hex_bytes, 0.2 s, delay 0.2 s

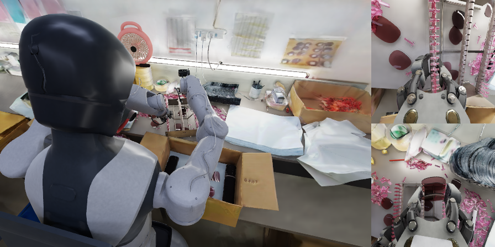R 5 652 931, -7 67 74, 99 0 10, 57. L -109 731 770, 17 84 51, 96 -26 9, 15. Camera 935, 0 71 70, 100 0 0

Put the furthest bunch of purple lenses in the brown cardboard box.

70C7D070C8847EE76CDC084581778880580F81BA08
